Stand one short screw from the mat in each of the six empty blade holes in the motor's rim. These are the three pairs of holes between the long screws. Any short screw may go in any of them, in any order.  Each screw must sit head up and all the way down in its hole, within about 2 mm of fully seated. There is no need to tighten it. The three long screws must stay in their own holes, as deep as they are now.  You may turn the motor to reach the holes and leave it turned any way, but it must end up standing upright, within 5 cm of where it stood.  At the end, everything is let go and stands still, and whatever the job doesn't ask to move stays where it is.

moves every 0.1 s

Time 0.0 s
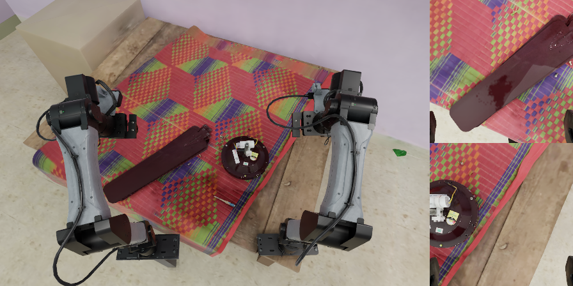C558 R565656360498589545600500503098 L425654359498588548600502500098

R495503505499494498460
R489507510498488496460
R483510515497481494460
R480512518498477492460
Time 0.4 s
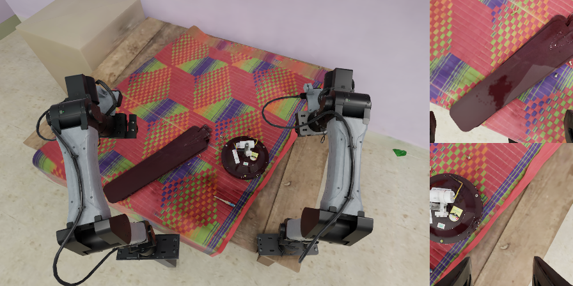C558 R561659363495591542599499515038 L425654359498588548600502500098

R480511520499475491469
R479512520499475490488
R480512520498475489500
R480512519499474489500
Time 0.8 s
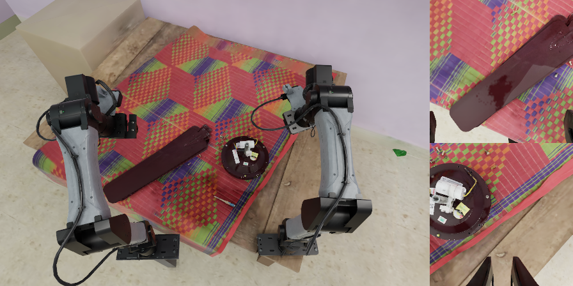C558 R554664368491593537592493539016 L425654359498588548600502500098

R480511520500474489500
R479509520501474489500
R478510520501474489500
R479510521501474490500
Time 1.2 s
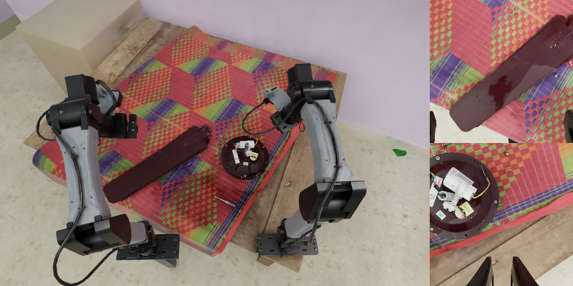C558 R546671373490595531578487562016 L425654359498588548600502500098

R479508521502474490500
R478507522503473490500
R476506523504473490500
R476506523504473490500
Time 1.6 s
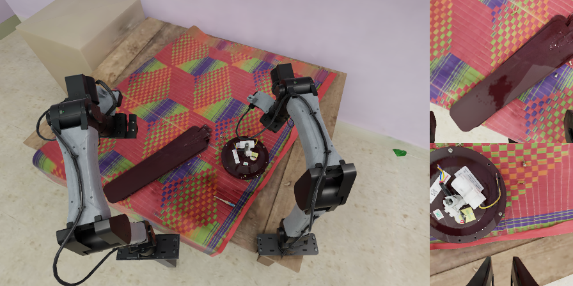C558 R539677377491596526558484580016 L425654359498588548600502500098

R476507523504473490500
R476508523504473491500
R475508523504473491500
R474509522504473491500
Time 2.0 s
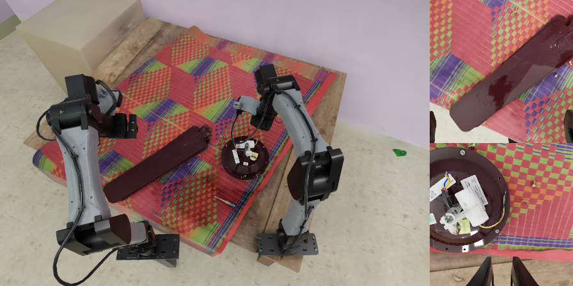C558 R532683382492597523533481592016 L425654359498588548600502500098

R473509522504473491500
R474510522504473491500
R474510522504473492500
R474510522504472492500
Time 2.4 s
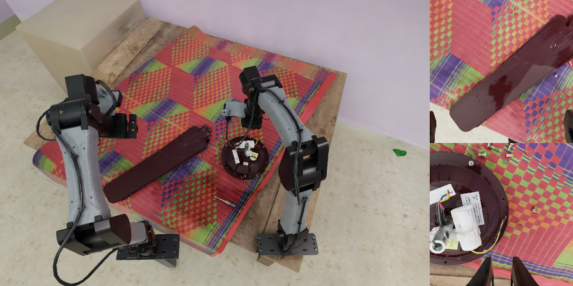C558 R524690386494598520507481598016 L425654359498588548600502500098

R473511521504472492500
R473511521504472493500
R473513519503472493500
R473515519503472493500
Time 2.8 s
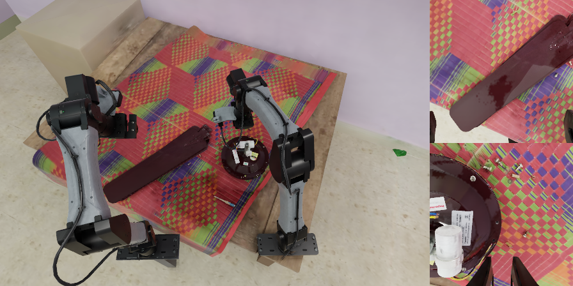C558 R517697390495598517480482596016 L425654359498588548600502500098

R472519518503472492500
R472521516503472492500
R473525513502472491500
R474527512502473491500
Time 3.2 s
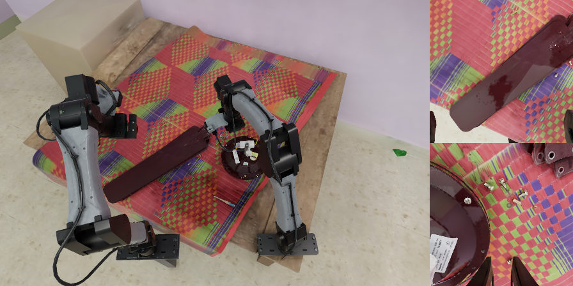C558 R509707393498599515454486588016 L425654359498588548600502500098

R476530509501473491500
R479530507501475491500
R484521506501480493500
R488518504501483493500
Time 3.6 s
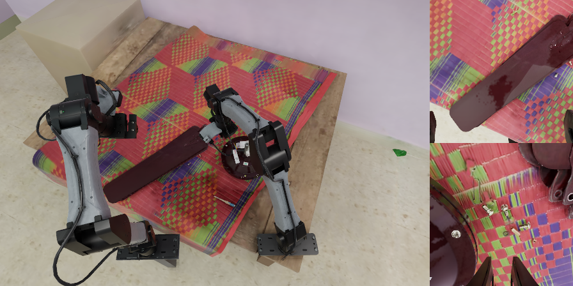C558 R504717393503599512435493575016 L425654359498588548600502500098

R490517503501485493500
R490517503501486494500
R491517501500488494500
R493516501500490495500
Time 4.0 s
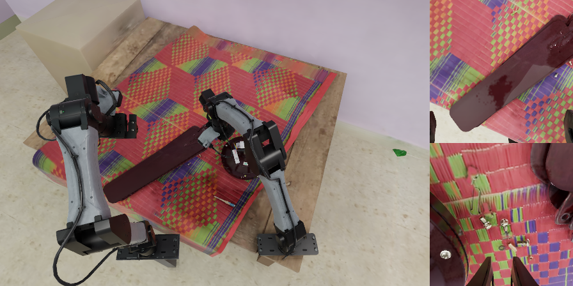C558 R502722393506599512426496567016 L425654359498588548600502500098

R495514500500491495500
R496512500500492496500
R496513498500493496500
R496514498499493495500
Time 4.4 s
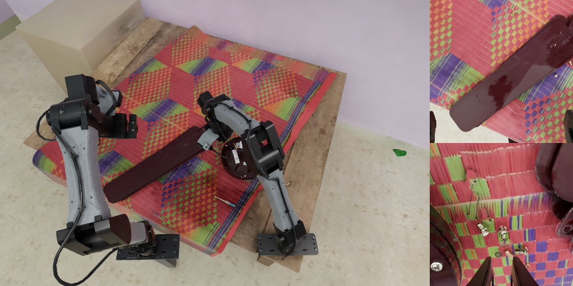C558 R501724393508599513423498563016 L425654359498588548600502500098

R496515497499493495500
R497512498499494496500
R498508499500496497500
R498506500500497498500
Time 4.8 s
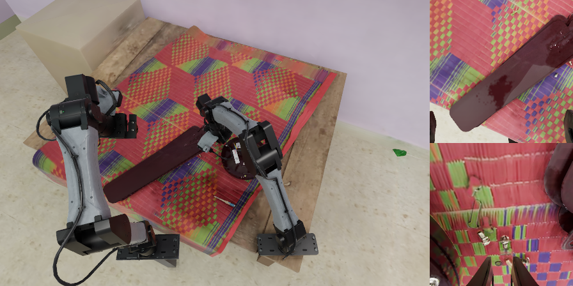C558 R501726392510599513421500561016 L425654359498588548600502500098

R498506499500497498500
R498506499500497498500
R498506499500497498500
R498505500500497498500
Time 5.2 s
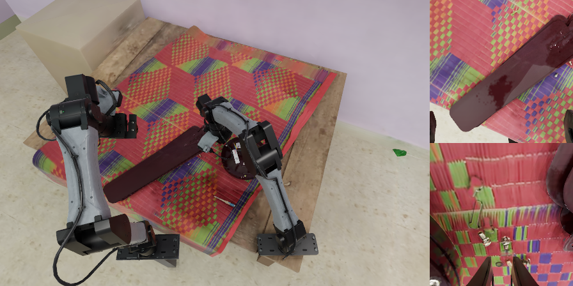C558 R501727392510599512420501560016 L425654359498588548600502500098

R497505500500498498500
R497505500
R497505500
R497504500
R497504500
R497504500
R497503500
R497504500
R497504500
R497504500
R497504500
R497504500
R498503501
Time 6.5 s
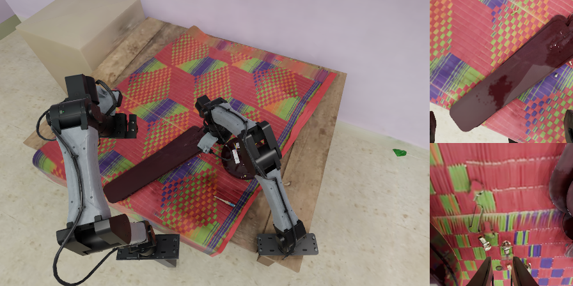C558 R501728392511599512420502560016 L425654359498588548600502500098

R498501501
R499499502
R499498502
R499498502
R499498502
R499498502
R498500503
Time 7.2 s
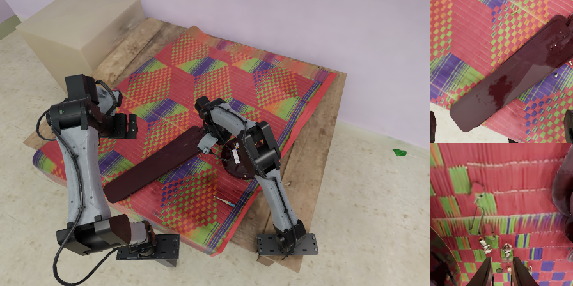C558 R501728392512599512419503559016 L425654359498588548600502500098

R497503504
R497505504
R496505505
R497504504
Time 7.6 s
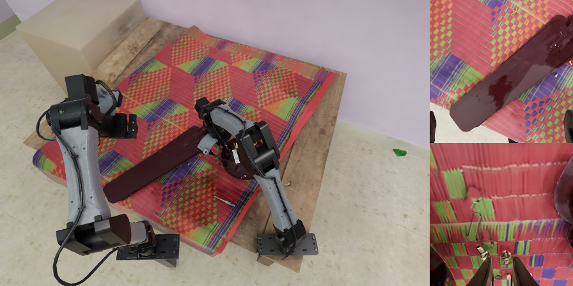C558 R501730392512599511419503559016 L425654359498588548600502500098

R497503504
R497503503
R498504502
R499503501
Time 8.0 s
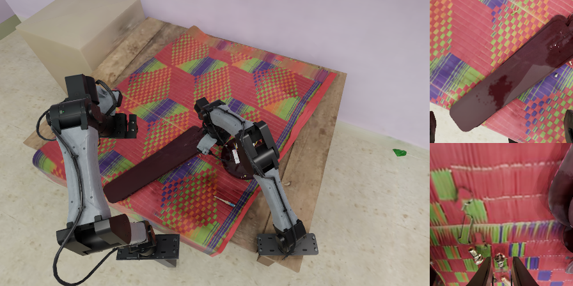C558 R500731393511599513419502559016 L425654359498588548600502500098

R500503500
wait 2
R501502500
R500502500
R500502499
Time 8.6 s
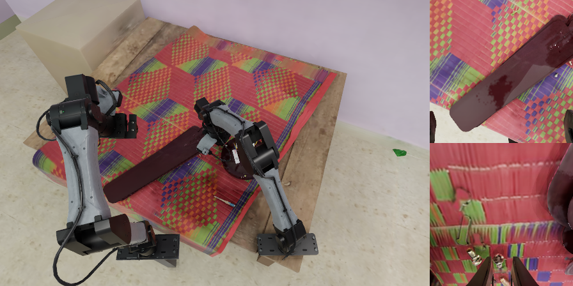C558 R500731393511599513419502559016 L425654359498588548600502500098

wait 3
R501502500
R502504500
R502506499
R503507498
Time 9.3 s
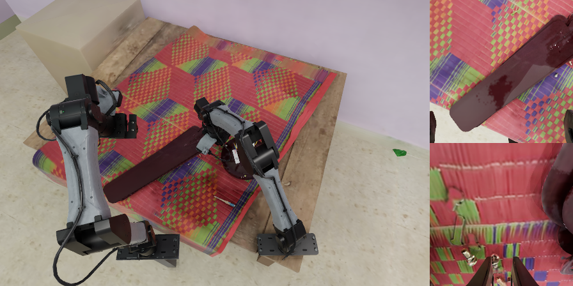C558 R499732394511598514419500559016 L425654359498588548600502500098

R504508496
R504508497
R504508496
R504507496
R504507496
R504507496
R504507496
R504507496
R504507496
R504507496
R502489500502500502500
R500471503506500504500
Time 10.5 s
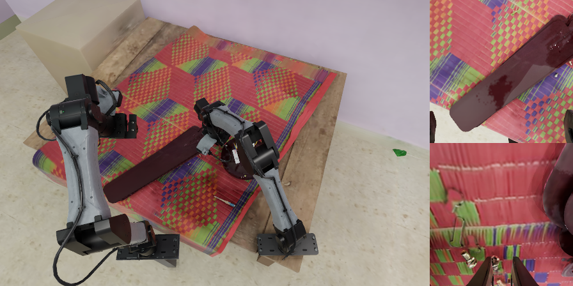C558 R499732394510598515419500559016 L425654359498588548600502500098

R500472503506500504500
R500473503505500504500
R501472501504500503500
R503472498503500503500
